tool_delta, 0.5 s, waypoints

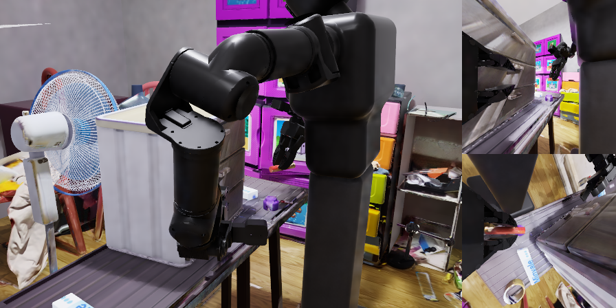R 160 393 1180, -40 89 -23, -51 -1 86, 21. L -19 391 904, 15 0 99, -1 100 0, 34. Camera 540, 0 29 96, 100 0 0

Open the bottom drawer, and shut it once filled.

R500500500500500500479 L528567563500507498499
